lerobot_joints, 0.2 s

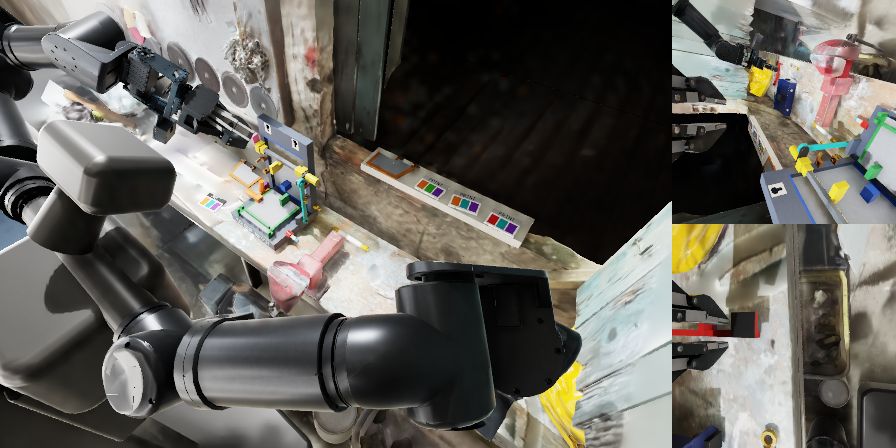R joints 45 -130 11 -84 55 -27 -13, 401 -564 40, 21 -1 -98, 2 100 -1, 19. L joints 48 106 77 -137 -61 -43 -4, 351 77 369, 40 -74 -54, 88 47 0, 20. Camera 12 -461 824, 48 41 -77, 65 -76 0
{"right_j1.pos": 45.1, "right_j2.pos": -130.3, "right_j3.pos": 10.7, "right_j4.pos": -83.9, "right_j5.pos": 54.8, "right_j6.pos": -27.1, "right_j7.pos": -12.6, "right_grip.pos": 18, "left_j1.pos": 47.8, "left_j2.pos": 106.0, "left_j3.pos": 77.2, "left_j4.pos": -137.1, "left_j5.pos": -61.1, "left_j6.pos": -42.6, "left_j7.pos": -3.5, "left_grip.pos": 19}

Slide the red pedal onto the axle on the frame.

{"right_j1.pos": 45.6, "right_j2.pos": -130.1, "right_j3.pos": 10.5, "right_j4.pos": -83.8, "right_j5.pos": 54.7, "right_j6.pos": -26.8, "right_j7.pos": -12.5, "right_grip.pos": 18, "left_j1.pos": 47.8, "left_j2.pos": 106.0, "left_j3.pos": 77.2, "left_j4.pos": -137.1, "left_j5.pos": -61.1, "left_j6.pos": -42.6, "left_j7.pos": -3.5, "left_grip.pos": 19}
